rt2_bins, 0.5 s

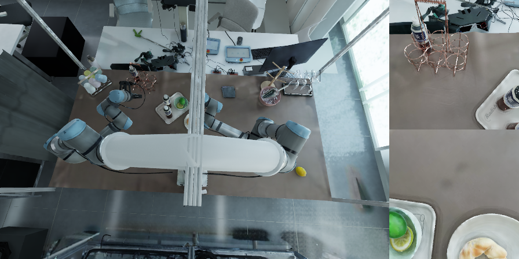R 508 -7 166, 14 16 -98, -63 -74 -22, 88. L 498 465 386, 50 0 -87, -1 -100 0, 88. Camera -142 -11 1583, 31 0 -95, 4 -100 1

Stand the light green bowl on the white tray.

0 128 129 128 128 128 128 0 128 128 128 128 128 128 1
